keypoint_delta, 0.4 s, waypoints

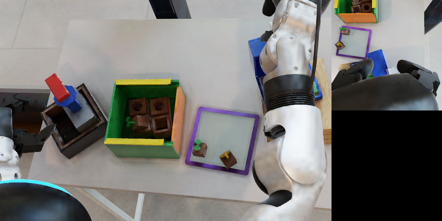R 14 660 453, -49 87 6, 12 0 99, 40, tips -21 62 130, -23 108 124, -51 43 53. L -405 754 372, 67 58 46, -52 -7 85, 36, tips 20 57 127, 17 96 125, 47 33 51. Camera 854, -20 88 42, 97 23 0

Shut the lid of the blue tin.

R498514502499500480501500516t499494501i499505501 L495471476511508480494513482t500501500i500499500
